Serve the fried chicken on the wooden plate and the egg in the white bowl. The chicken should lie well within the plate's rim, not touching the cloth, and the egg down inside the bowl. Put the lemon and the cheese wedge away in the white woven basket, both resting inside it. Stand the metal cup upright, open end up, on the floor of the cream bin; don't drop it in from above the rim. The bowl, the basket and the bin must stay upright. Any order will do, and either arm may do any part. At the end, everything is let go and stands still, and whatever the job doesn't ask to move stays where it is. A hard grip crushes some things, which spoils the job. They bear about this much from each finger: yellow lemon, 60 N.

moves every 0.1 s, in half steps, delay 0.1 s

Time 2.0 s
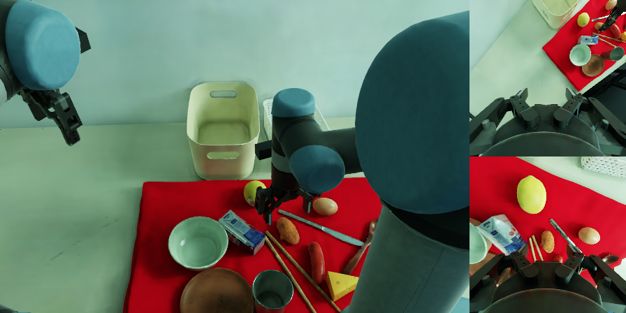C546 R530685372505599488594500534085 L427615368499600503577503436085

hold
hold
R503506497499502499472
R505512491499502499472
R507516490500502500473
R507516490500500500488
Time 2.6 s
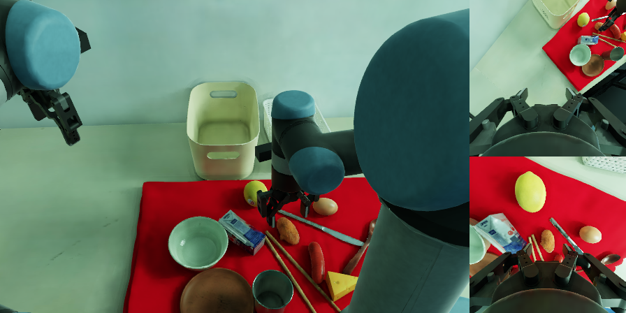C546 R531686371505599487594500534063 L427615368499600503577503436085

R504520496
R504526498
R501530501
R501530501
R501524501
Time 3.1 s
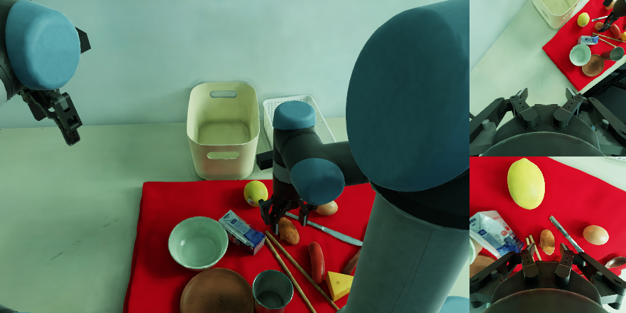C546 R531691370505599487594500534057 L427615368499600503577503436085

R501518501
R501508501500500500460
R500504500500500500460
R500500500500500500460
R501500501500500500460
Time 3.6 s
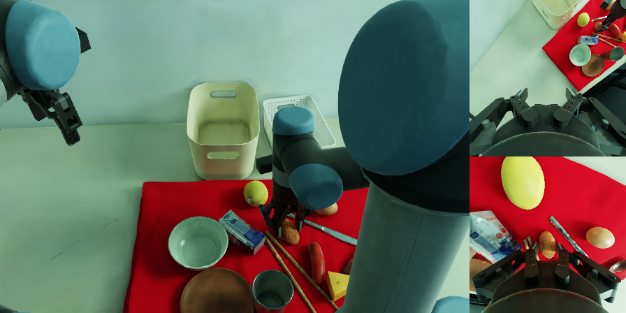C546 R531694370505599487594500534038 L427615368499600503577503436085

R501500501500500500464
R501500501500500500464
R501488501500502500464
R501476501
R500450503
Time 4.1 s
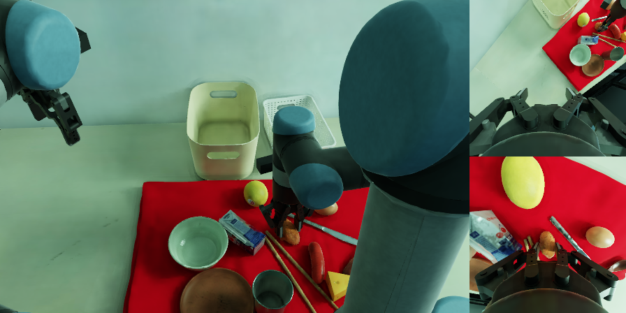C546 R531693370505599486594500534035 L427615368499600503577503436085

R499432504501500501466
R481416485501500501466
R464414466501500501466
R450412451
R450412451
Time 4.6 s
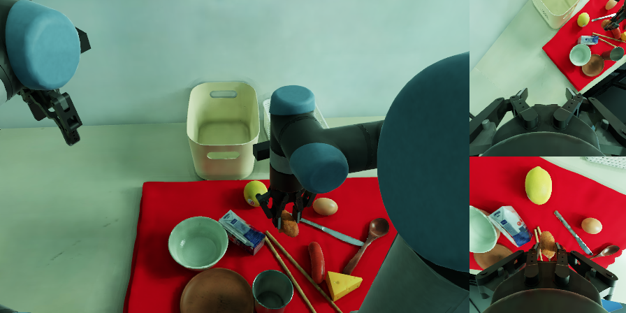C546 R528678365505599486594500533034 L427615368499600503577503436085

R449412449
R449412449
R466442469
R484472488
R497496503
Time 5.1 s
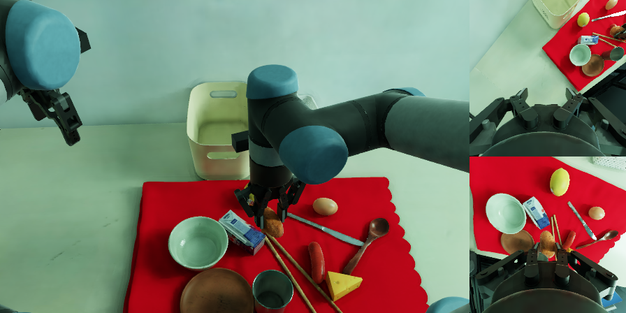C546 R518661355505599486594500533034 L427615368499600503577503436085

R499496504
R499496504
R499496504
R497498503
hold
R484510493500492500490
R452538469500476500490
R412572434500454500490
R388600395500438500490
R390608369500432500490
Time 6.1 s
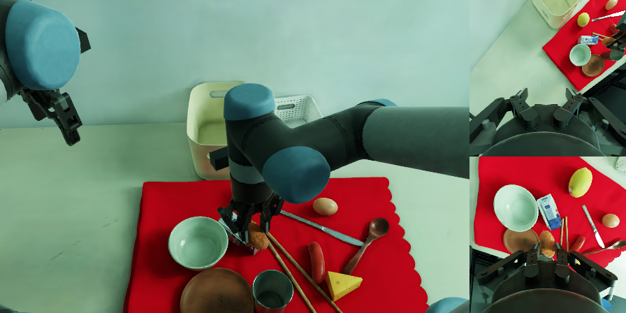C546 R508669348506599488587500550034 L427615368499600503577503436085

R414598370499440499490
R449568403499458499490
R480534451499480499490
R498512484
R503506497
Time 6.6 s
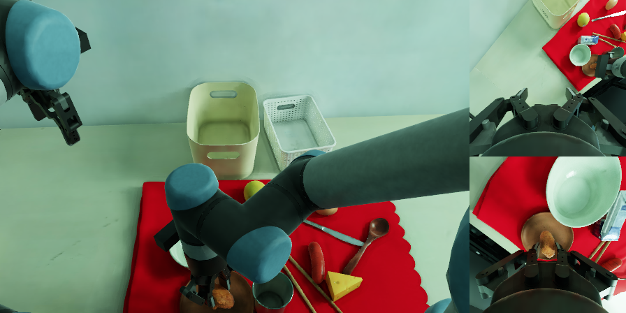C546 R493684328510599491565500576034 L427615368499600503577503436085

R503506497
R503504497
R503502497
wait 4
R500508500
R500516500
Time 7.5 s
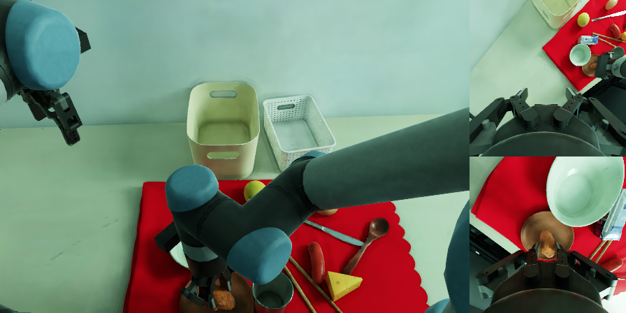C546 R493685327510599491565500576034 L427615368499600502577503436085

R499524501
R499524501
R499520501
R500514500
R500508500500500500516
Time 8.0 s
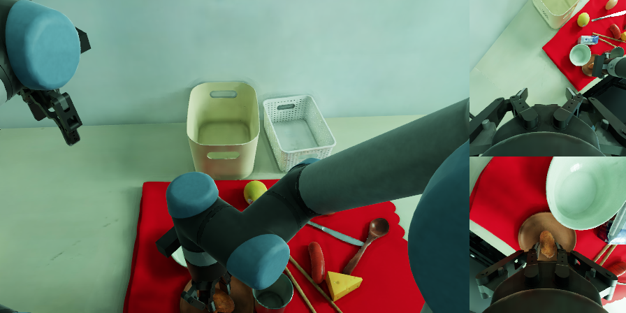C546 R493689328510599491565500576034 L427615368499600502577503436085

R501504499500500500516
R501502499500500500516
R500500500500500500511
R500492500
R500482500
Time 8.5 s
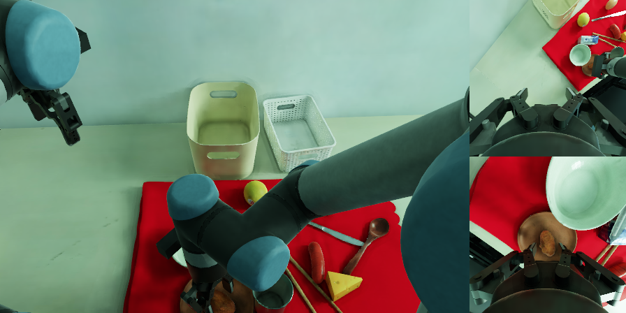C546 R493690328510599491565500576050 L427615368499600502577503436085

R499462501
R497448503
R497430503500500500484
R497420503501500501484
R497442503501500501485
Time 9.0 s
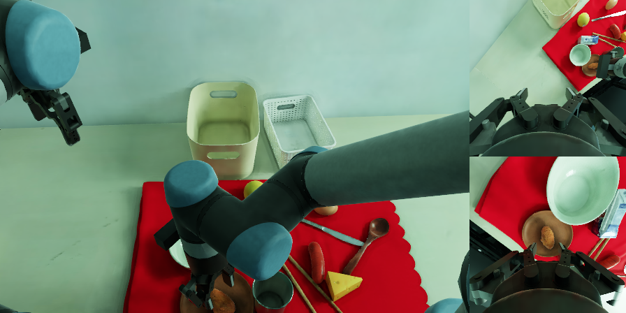C546 R493680327511599490565500576042 L427615368499600502577503436085

R497472503
R497496503
R497496503
R497496503
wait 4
R514496497503502500500
R543488489511502500500
R580484476520506502500
